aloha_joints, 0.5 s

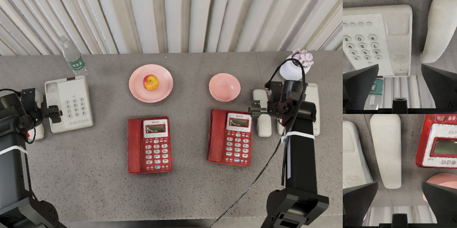R joints -12 125 120 -58 -6 -10, 522 -335 103, 44 1 -90, 0 100 1, 73. L joints 27 117 104 -46 10 15, 465 472 112, 55 11 -82, -20 98 0, 71. Camera 152 5 892, 39 1 -92, 4 -100 1
[0.470, 2.044, 1.821, -0.794, 0.168, 0.256, 0.84, -0.205, 2.188, 2.088, -1.010, -0.109, -0.172, 0.87]

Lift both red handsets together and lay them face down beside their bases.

[0.359, 1.882, 1.605, -0.727, 0.113, 0.165, 0.85, -0.159, 2.026, 1.856, -0.898, -0.078, -0.115, 0.95]
